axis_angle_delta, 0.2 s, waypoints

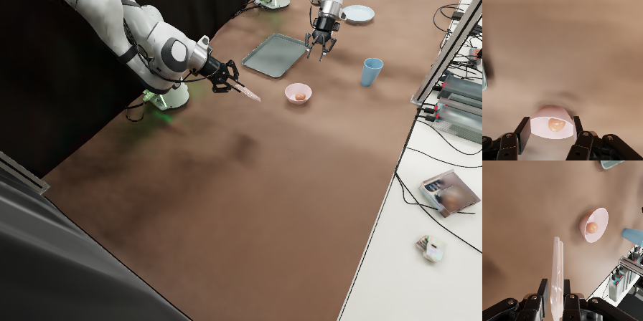R 367 -489 205, 57 41 -71, 25 74 63, 20. L 502 -67 117, 5 -60 -80, 98 18 -8, 53. Camera 853 -1124 863, -36 44 -82, 83 55 -8

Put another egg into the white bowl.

right position: 0.0 0.0 0.0; rotation: 0.90 -0.40 0.18 0.1; gripper: 0.0
left position: -2.6 5.0 0.8; rotation: 0.28 0.91 0.30 4.8; gripper: 5.3
